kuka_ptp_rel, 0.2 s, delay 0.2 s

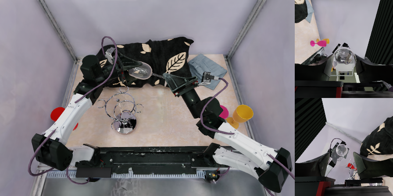R joints 45 52 39 34 14 61, 253 -74 416, 82 46 34, 46 -17 -87, 87. L joints -19 73 68 6 46 -90, 298 45 414, 42 -91 -1, 1 -1 100, 69. Camera -155 -8 959, 50 3 -87, 0 -100 -3

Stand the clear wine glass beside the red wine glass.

R: PTP_REL {A1 -0.77, A2 -1.29, A3 -0.46, A4 -1.84, A5 -1.18, A6 0.37}
R: GRIP(89.0)
L: PTP_REL {A1 1.08, A2 -0.06, A3 0.28, A4 -1.42, A5 0.99, A6 1.15}
L: GRIP(48.6)
